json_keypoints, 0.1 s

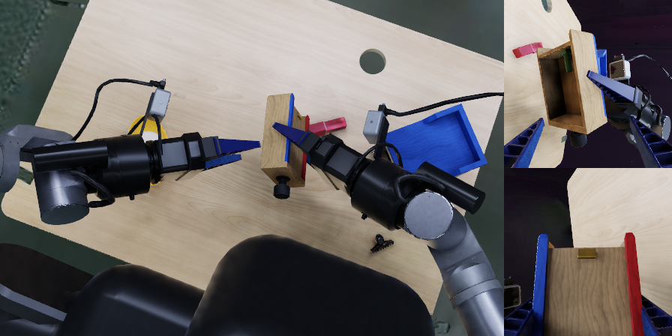R 349 47 153, 32 84 -44, -8 -44 -89, 88. L 295 103 204, 54 -78 -32, 15 -29 95, 91. Camera 118 24 1226, 15 6 -99, 35 -94 0
{"right": {"points": [310.6, -54.1, 206.3, 353.4, 70.3, 201.6, 344.2, 22.8, 104.8]}, "left": {"points": [230.7, 196.7, 242.7, 303.5, 87.2, 257.1, 287.0, 119.1, 151.6]}}

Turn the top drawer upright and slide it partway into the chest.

{"right": {"points": [305.1, -62.2, 211.1, 356.7, 50.3, 197.7, 343.6, 29.2, 135.8]}, "left": {"points": [226.9, 185.9, 242.7, 307.8, 82.0, 266.8, 278.0, 100.5, 153.0]}}
